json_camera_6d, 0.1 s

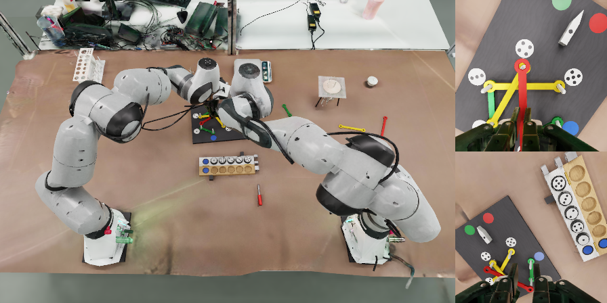R 17 -133 1294, -13 35 93, -41 83 -37, 23. L -74 -171 1455, 1 46 89, 59 71 -37, 9. Camera 1286, 0 -45 -89
{"right": {"position": [0.017, -0.133, 1.294], "rotation": [0.902, 0.430, -0.035, -0.411, 0.831, -0.374], "gripper": 0.023}, "left": {"position": [-0.074, -0.171, 1.455], "rotation": [0.805, -0.528, 0.269, 0.593, 0.713, -0.374], "gripper": 0.009}}

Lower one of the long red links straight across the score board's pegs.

{"right": {"position": [0.017, -0.133, 1.294], "rotation": [0.902, 0.431, -0.036, -0.412, 0.831, -0.374], "gripper": 0.023}, "left": {"position": [-0.076, -0.170, 1.454], "rotation": [0.808, -0.524, 0.270, 0.590, 0.718, -0.370], "gripper": 0.000}}
